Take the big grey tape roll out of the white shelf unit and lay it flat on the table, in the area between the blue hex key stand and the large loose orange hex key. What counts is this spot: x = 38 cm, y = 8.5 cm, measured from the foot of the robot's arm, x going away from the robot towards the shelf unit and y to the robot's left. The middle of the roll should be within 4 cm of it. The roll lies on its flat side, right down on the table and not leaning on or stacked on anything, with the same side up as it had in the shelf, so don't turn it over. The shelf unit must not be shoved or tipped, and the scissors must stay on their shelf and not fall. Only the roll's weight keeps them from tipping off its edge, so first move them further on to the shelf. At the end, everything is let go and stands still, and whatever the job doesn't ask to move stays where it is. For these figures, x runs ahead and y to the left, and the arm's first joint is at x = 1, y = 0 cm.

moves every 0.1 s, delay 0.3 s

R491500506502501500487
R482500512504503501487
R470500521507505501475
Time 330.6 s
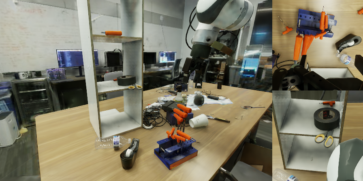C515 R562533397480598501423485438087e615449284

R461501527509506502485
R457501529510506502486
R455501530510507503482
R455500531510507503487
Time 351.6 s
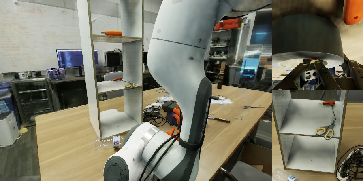C515 R523618363537567564412503548035e548467311

R493501504501499503490
R493501504501499503490
R493501504501499503490
R493501504501499503490
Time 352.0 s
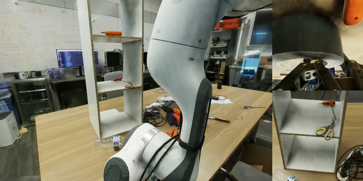C515 R523619363537567565412503547035e547467311

R493501504501499503490
R493501504501499503490
R494501503
R496501502
R498501501
R498501501
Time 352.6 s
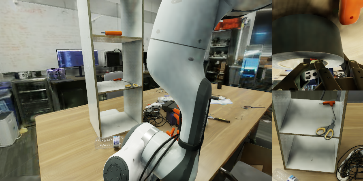C515 R522619363536567565412501547035e547467310

hold
hold
hold
R499500501500499500522
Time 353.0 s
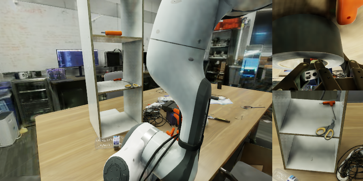C515 R521619364535567565412500547035e547467310

R500500501500499500522
R499491499500500500524
R499481497500500500517
R497463492500500500509
R496446488
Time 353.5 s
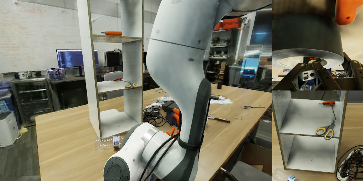C515 R521619364535567566411500547041e547467310

R497435482
R500430477
R505437477
R508446478
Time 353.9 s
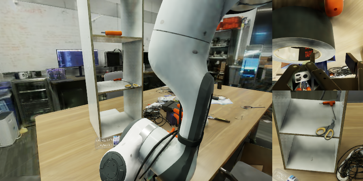C515 R517612364533567567411499546060e551464308

R512460483
R513471486498501497500
R514481490498501497500
R514488492499502497500
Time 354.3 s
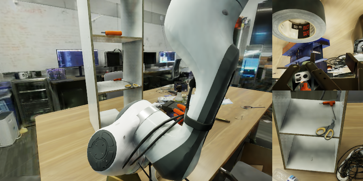C515 R513597359532567567411497545060e561457305

R514491493499502497500
R513492493499502497500
R512492492499502497500
R512492493499502497500
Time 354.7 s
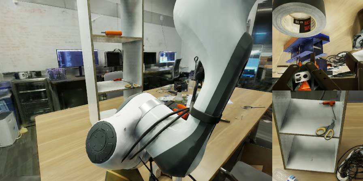C515 R514593358532567567411497545060e565455303

R512492493499502497500
R512492493499502497500
R512492493499502497500
R511492493499502497500
R509493494
R506494496
R505495498
R505496498
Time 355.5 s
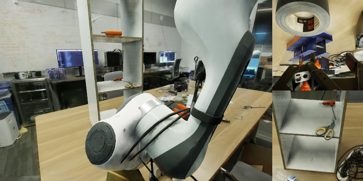C515 R515592357534566567411499546060e566454303

R504496498
R504497498
R504497498
R504497499
R504497499
R504496499
R504496499
R504496499
R503497499
R503497499
R503497499
R503498499
R503498499
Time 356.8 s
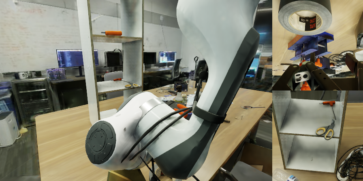C515 R516592356534566566411500546060e567454303

R503498499
R502498499
R502498499
R502498499
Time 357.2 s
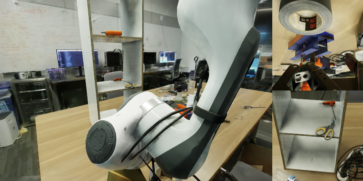C515 R516591356535566566411500546060e567454303

R502498500
hold
hold
hold
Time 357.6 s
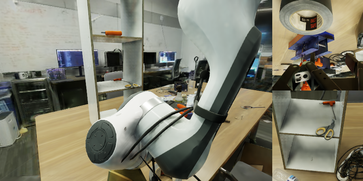C515 R516591356535566566411500547060e567454303

hold
hold
hold
